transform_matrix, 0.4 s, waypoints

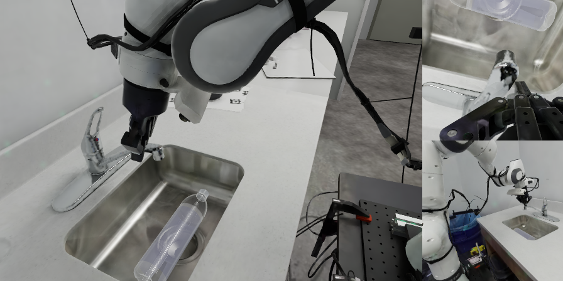R 625 145 138, 25 6 -97, -22 97 0, 0. Camera 347 478 460, 29 -77 -57, -93 -36 0
matrix: -0.942 -0.223 0.253 0.625 -0.214 0.975 0.061 0.145 -0.260 0.003 -0.966 0.138; gripper: 0.000

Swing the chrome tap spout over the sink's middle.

matrix: -0.943 -0.217 0.251 0.622 -0.210 0.976 0.055 0.143 -0.257 -0.001 -0.966 0.138; gripper: 0.001
